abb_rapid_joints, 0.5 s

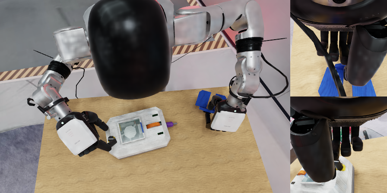R joints -12 -20 -45 -34 -20 -33 55, 159 -111 291, -18 55 -82, 92 38 5, 39, tips 4 86 208, -10 175 199, -14 78 131, -32 80 122, -51 87 115. L joints 5 65 25 -19 24 -8 -36, 106 276 230, -64 -26 -72, -76 33 56, 9, tips -58 -104 196, -69 -155 184, -50 -79 119, -66 -79 108, -83 -84 96. Camera 295 -6 895, -39 5 -92, 13 99 0
T_ROB_R: MoveAbsJ [-11.9,-19.7,-45.5,-34.3,-19.5,-32.6,54.9], vmax, fine, tool0;
T_ROB_R: g_MoveTo 39.3;
T_ROB_R: Set_thumb [4.2,86.3,207.7];
T_ROB_R: Set_index [-9.9,175.3,199.4];
T_ROB_R: Set_middle [-14.3,78.2,130.9];
T_ROB_R: Set_ring [-31.8,79.7,122.2];
T_ROB_R: Set_little [-51.4,87.3,115.3];
T_ROB_L: MoveAbsJ [5.3,64.6,25.4,-19.3,24.1,-8.5,-35.8], vmax, fine, tool0;
T_ROB_L: g_MoveTo 8.8;
T_ROB_L: Set_thumb [-58.4,-103.9,196.2];
T_ROB_L: Set_index [-68.8,-154.7,184.3];
T_ROB_L: Set_middle [-49.6,-79.1,118.9];
T_ROB_L: Set_ring [-65.7,-78.6,108.2];
T_ROB_L: Set_little [-83.4,-83.6,96.0];

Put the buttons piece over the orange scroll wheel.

T_ROB_R: g_MoveTo 46.0;
T_ROB_R: Set_thumb [4.0,86.8,207.8];
T_ROB_R: Set_index [-9.9,174.5,199.4];
T_ROB_R: Set_middle [-14.2,78.1,130.7];
T_ROB_R: Set_ring [-31.7,79.7,121.9];
T_ROB_L: MoveAbsJ [3.1,66.1,24.9,-21.3,20.9,-10.0,-36.8], vmax, fine, tool0;
T_ROB_L: g_MoveTo 0.0;
T_ROB_L: Set_thumb [-58.3,-103.6,196.1];
T_ROB_L: Set_index [-68.8,-154.8,184.3];
T_ROB_L: Set_ring [-65.6,-78.6,108.0];
T_ROB_L: Set_little [-83.3,-83.6,95.9];
